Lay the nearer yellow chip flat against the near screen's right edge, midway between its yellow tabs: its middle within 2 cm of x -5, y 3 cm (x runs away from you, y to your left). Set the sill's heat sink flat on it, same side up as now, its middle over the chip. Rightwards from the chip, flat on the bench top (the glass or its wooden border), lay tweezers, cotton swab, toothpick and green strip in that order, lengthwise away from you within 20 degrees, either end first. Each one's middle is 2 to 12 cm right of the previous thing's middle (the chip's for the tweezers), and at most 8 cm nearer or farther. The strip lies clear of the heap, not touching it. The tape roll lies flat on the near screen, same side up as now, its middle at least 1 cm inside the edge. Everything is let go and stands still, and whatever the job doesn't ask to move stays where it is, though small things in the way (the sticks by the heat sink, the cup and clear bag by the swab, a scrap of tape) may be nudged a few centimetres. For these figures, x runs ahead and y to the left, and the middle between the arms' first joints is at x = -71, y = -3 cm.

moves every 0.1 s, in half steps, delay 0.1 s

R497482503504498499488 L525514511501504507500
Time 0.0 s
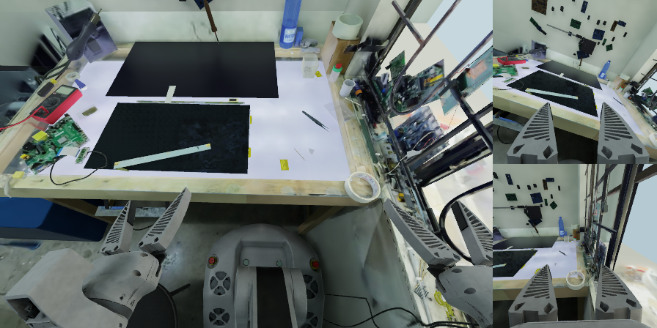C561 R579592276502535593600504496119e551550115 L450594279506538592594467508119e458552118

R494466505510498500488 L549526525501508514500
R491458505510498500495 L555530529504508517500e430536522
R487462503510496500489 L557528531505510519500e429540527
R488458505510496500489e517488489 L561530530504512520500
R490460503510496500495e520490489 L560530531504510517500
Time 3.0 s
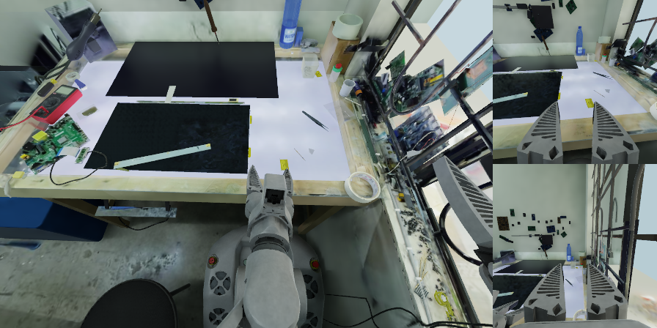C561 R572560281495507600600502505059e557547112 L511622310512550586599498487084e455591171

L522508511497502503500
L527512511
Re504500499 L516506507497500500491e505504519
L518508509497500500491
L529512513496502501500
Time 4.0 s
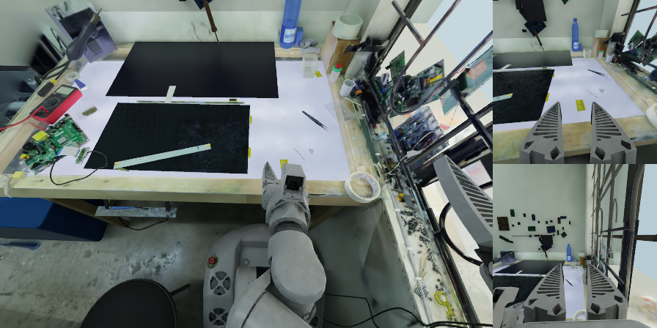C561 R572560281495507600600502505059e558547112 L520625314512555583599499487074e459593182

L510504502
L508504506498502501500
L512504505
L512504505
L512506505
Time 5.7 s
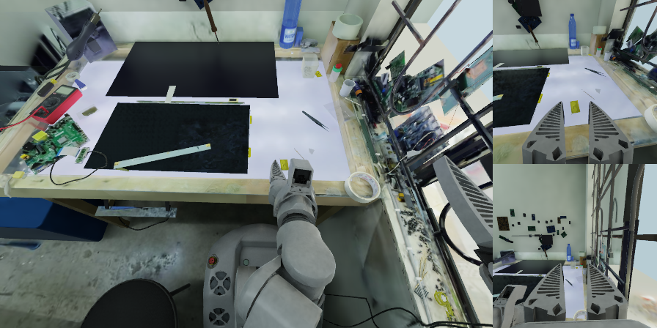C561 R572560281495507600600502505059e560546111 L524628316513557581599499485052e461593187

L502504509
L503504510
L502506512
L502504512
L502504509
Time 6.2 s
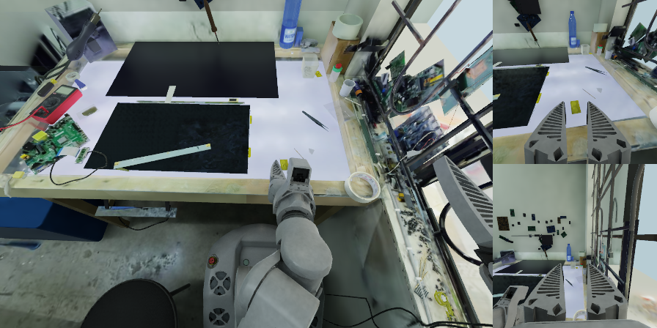C561 R572560281495507600600502505059e560546111 L524630318513557581599499485053e460593189

L502504509502500499489e489500515
L502506509502500499489e487500516
L497504513503498500495
L500504510
L500504510
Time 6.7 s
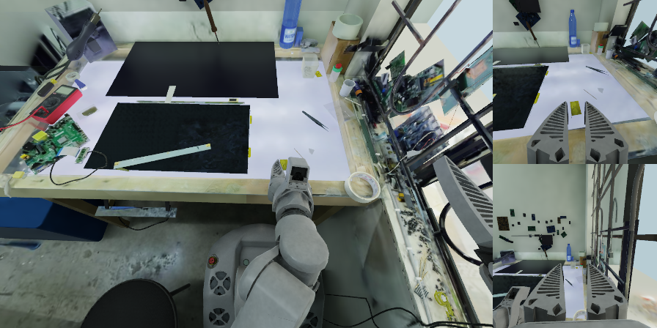C561 R572560281495507600600502505059e560546111 L524632320513557581599499486041e459593191

L499504508
L501504507
L502504506
L501504504
L501504504
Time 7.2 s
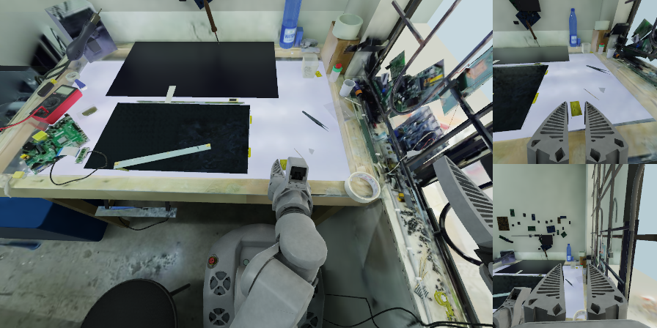C561 R572560281495507600600502505059e560546111 L524634321512557582599499486041e459593192

L501504504
L502504506e490500510
L502504506e490500510
L500500500
L500500500
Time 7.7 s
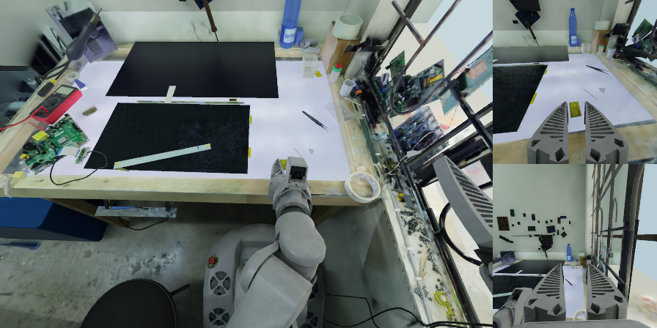C561 R572560281495507600600502505059e560546111 L524635322513556582599498486041e458593193

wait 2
L500502497
L500504497
L500504497500500500473
L500504497500500500473
L503504497499500498489
L503502497499502498495
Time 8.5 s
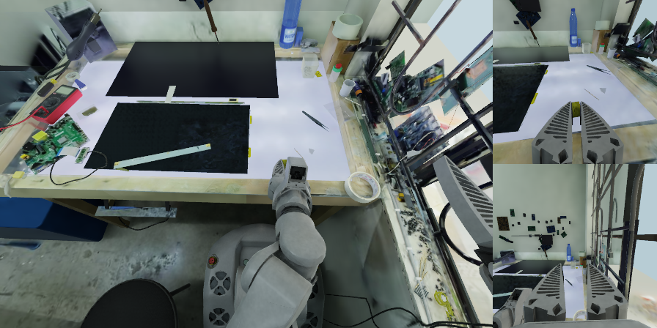C561 R572560281495507600600502505059e560546111 L524635322512556582599498486019e458593193

L503502497500502500495
L503504497500500500495
L503480497500500500505
L503456497
L500460500
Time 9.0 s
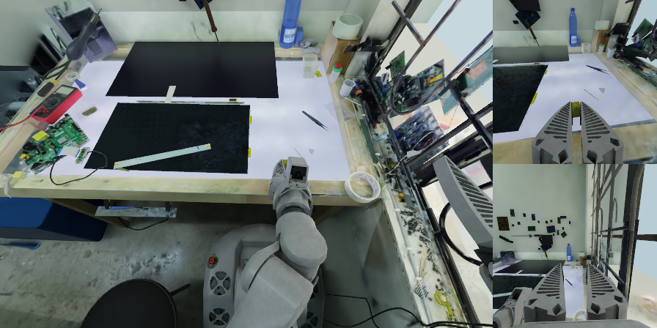C561 R572560281495507600600502505059e560546111 L524632322512557582599499486019e458593193

L501482502
L500494500
L500494500
L500496500
L501496502
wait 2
L481492524
L463488546500498500500
L457486554
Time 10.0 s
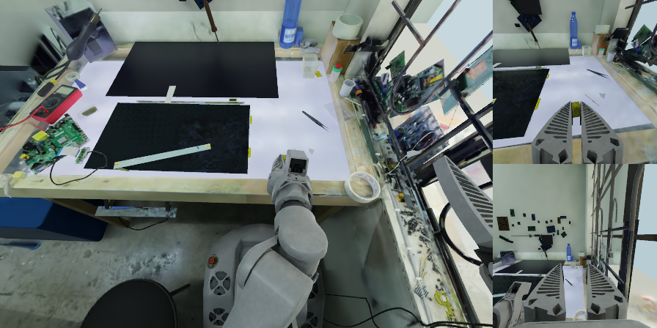C561 R572560281495507600600502505059e560546111 L520628326512556582599498487019e458593196

L461492553500498500500
L458498556
L460498552
L458504553500498500500
L457512554
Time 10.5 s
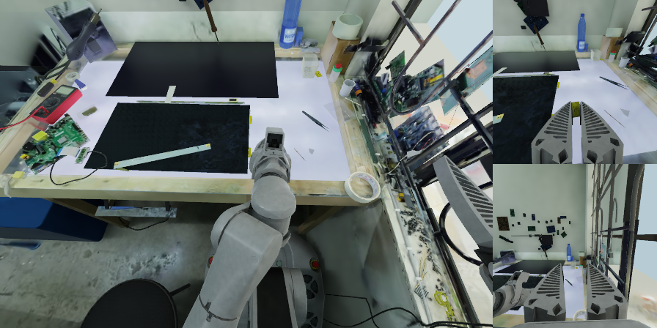C561 R572560281495507600600502505059e560546111 L510627339510556582599498489019e455592204

L462510552500498500500
L477504532
L483506527
L479512528500498500500
L476510528
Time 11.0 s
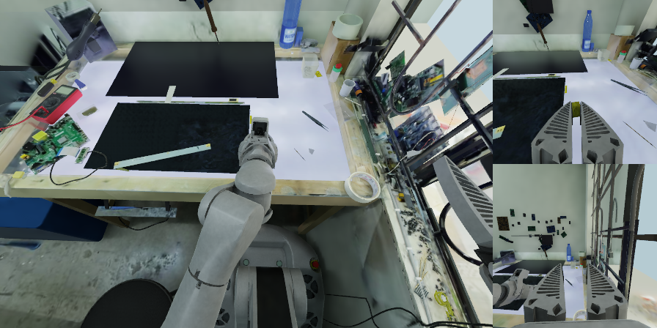C561 R572560281495507600600502505059e560546111 L503629348509557582600498491019e452591210

L484508524
L485506520
L489506515
L494508508
L497512505
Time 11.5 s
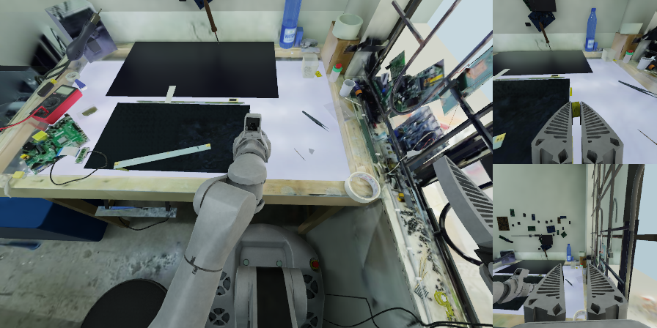C561 R572560281495507600600502505059e560546111 L500631352509556582600498491019e451590212

L498514504
L497514503
L497514503
L498510501
L498508501500500500516
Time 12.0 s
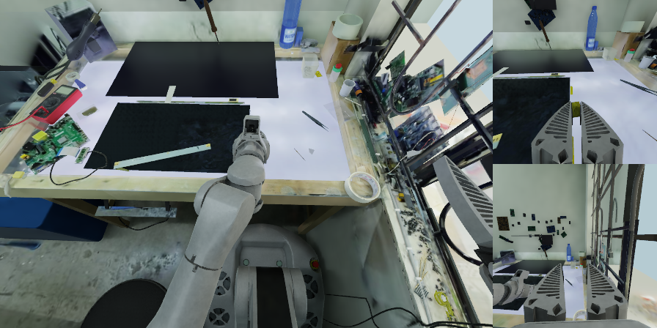C561 R572560281495507600600502505059e560546111 L500633352509556582600498491019e450590213

L500504500500500500516
L500504500500500500510
hold
hold
hold
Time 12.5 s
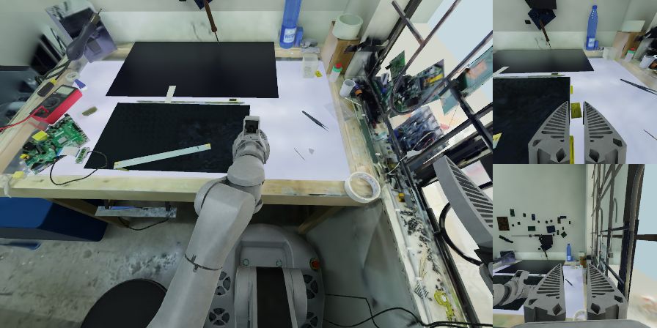C561 R572560281495507600600502505059e560546111 L500634352509556582600498491034e450590212

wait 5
L510486481500506500500
L522472461500514500500
L535478448500522500500
L544492440500526500500
L540500441500526500500
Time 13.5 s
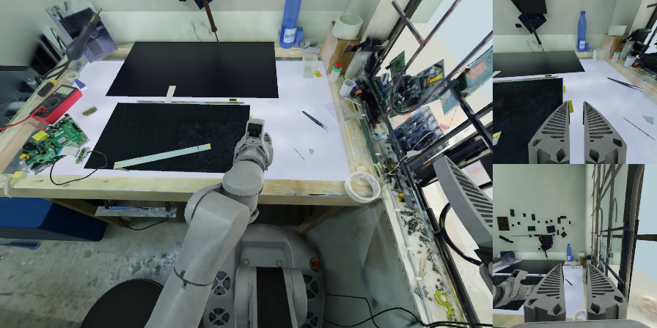C561 R572560281495507600600502505059e560546111 L507629344520555581597498478034e445590208

L538500440500526500500
L541498437500526500500
L541498440497526500500
L540498441497526500500
L541496440500526500500
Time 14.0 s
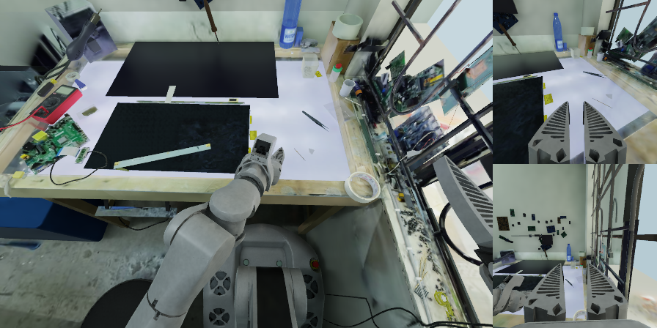C561 R572560281495507600600502505059e560546111 L517628330538555574590497456034e434589204

L541498440500526500500
L542494442502526499500
L544492443502526499500
L542494444500526500500
L542492444500526500500
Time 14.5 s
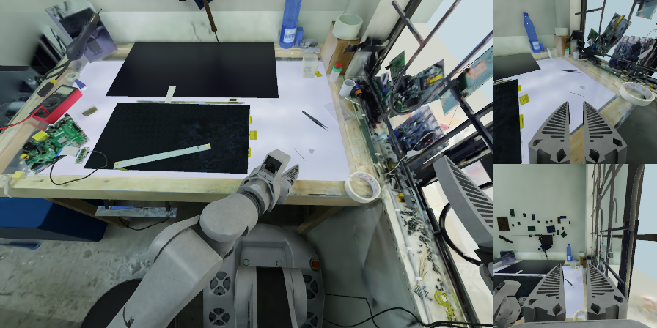C561 R572560281495507600600502505059e560546111 L528628316554555563577497437034e425586203

L544490443502526499500
L542490447502526499500
L542492447500526497500
L542492444502526499500e482488510
L542492444502526499500
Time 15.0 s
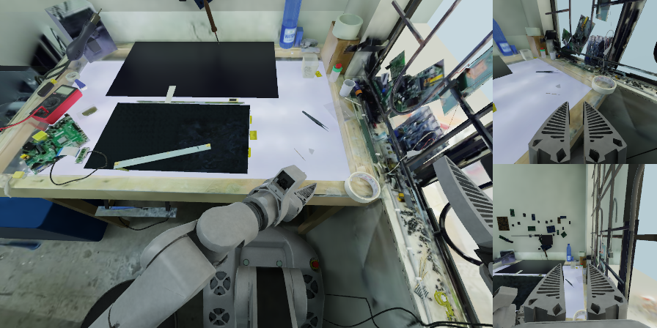C561 R572560281495507600600502505059e560546111 L539627301568554549560496420034e419582206

L542492447502526499500
L540492448503526497500
L537494454503524500500
L536500455503524500505
L537498451503526500505
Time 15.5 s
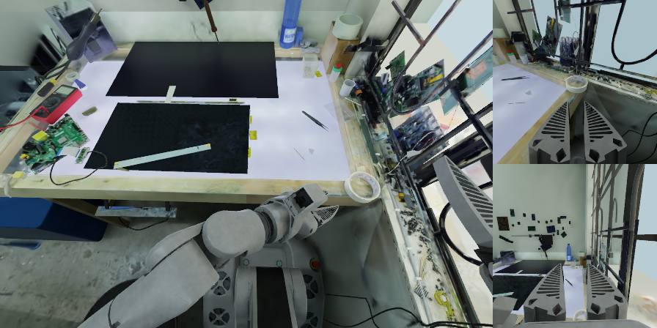C561 R572560281495507600600502505059e560546111 L551626287579553532540496408036e417579211

L534500454503524500500
L537498457503524500500
L540500451502524499500
L538498455502524499500
L538498455502524499505
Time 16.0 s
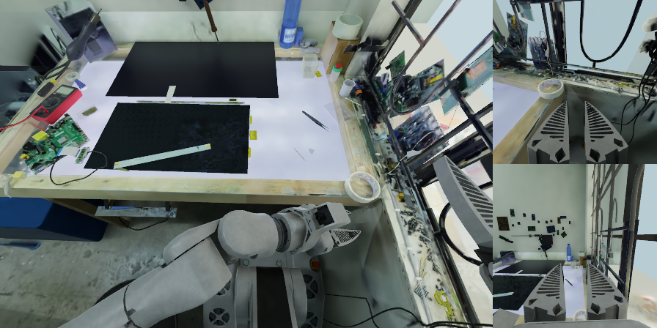C561 R572560281495507600600502505059e560546111 L562627272584552513518496402038e418577218

L540498454503526500505
L540498454503524500500
L541496458503524497500e529502528
L544498453503526497500
L543498452502524499500
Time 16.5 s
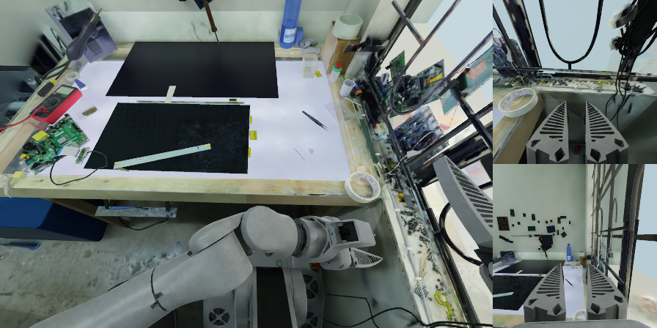C561 R572560281495507600600502505059e560546111 L573628258585552493494497400042e424577226

L543496454502524499505
L543496454502524499505
L539496460503522497500
L526496478503514497500
L520496483502512499500
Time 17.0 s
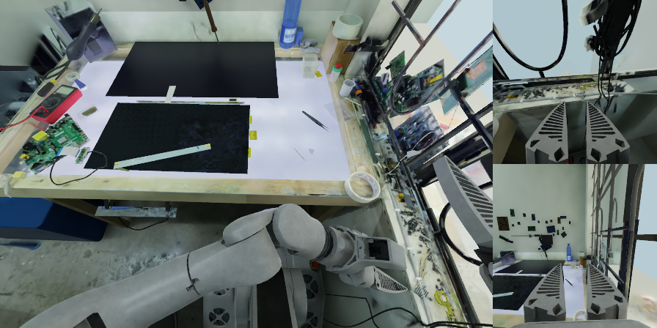C561 R572560281495507600600502505059e560546111 L582629246583551478475498403046e432576233

L521498478500512500500
L520498481502510499500
L517498483502508499500
L513498487500508500500
L511498491500506500500
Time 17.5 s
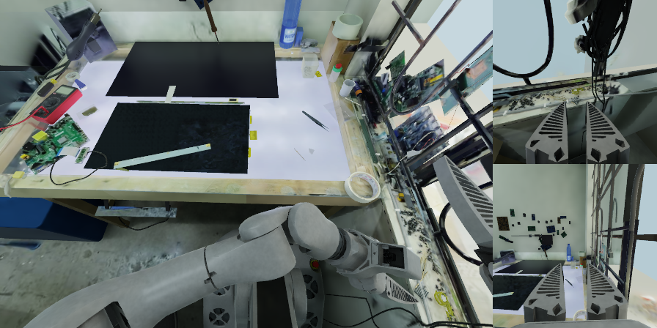C561 R572560281495507600600502505059e560546111 L586629241581550470467497406046e437576236

L511498494502504499500
L508500491502504499500
L506500492500506500500
L508498494
L507498496502504499500
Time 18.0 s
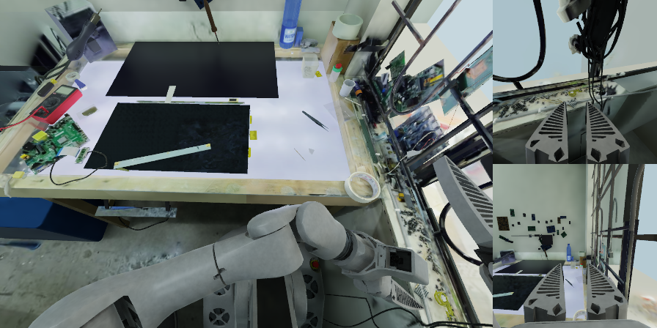C561 R572560281495507600600502505059e560546111 L588629239580550467463498407046e440575238

L505500496
hold
hold
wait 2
L504500502500506500500
L508500501500514500500
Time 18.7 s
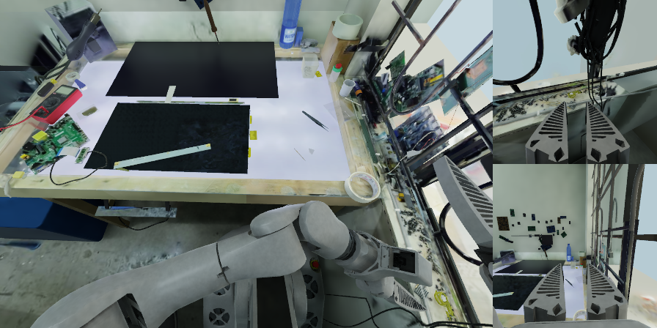C561 R572560281495507600600502505059e560546111 L589629238579550465460498408046e442574239

L511498504500516500500
L514496504500516500500
L513496503500512500500
L513494503500512500494
L513494500499516498494
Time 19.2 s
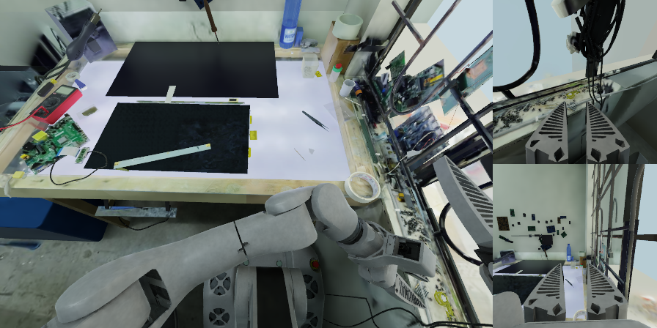C561 R572560281495507600600502505059e560546111 L591630238573551455448498414044e450570246

L514494501499516498500
L514494501499516498500
L513492500499512498500
L513496500500508497500e526474522
L510500497499506498500e522474521
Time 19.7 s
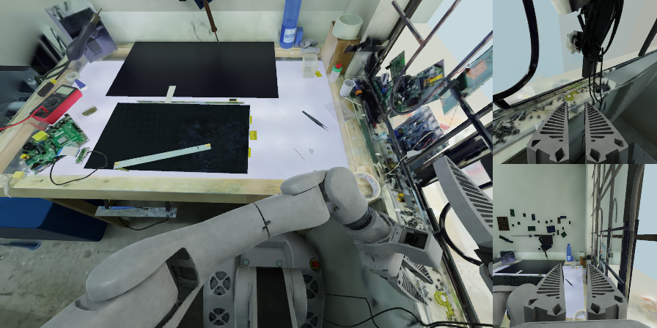C561 R572560281495507600600502505059e560546111 L594631237567550445438498422040e459565250

L509500508502504499500
L511502504
L510504497499504498500
L509506495498506501500e530480511
L509504495500506500500e531476513
